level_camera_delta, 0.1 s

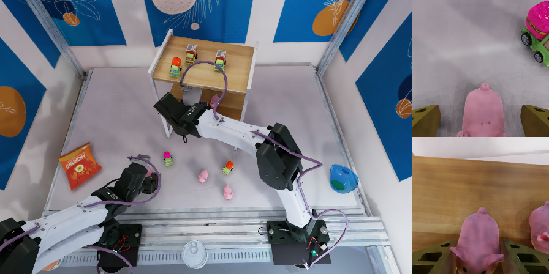R -41 663 522, 18 49 85, 98 -4 -19, 32. L -233 827 318, 11 72 69, 99 1 -16, 63. Camera 850, -1 87 50, 100 1 0

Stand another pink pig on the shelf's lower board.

R494501513498495503494 L504503500499504499501
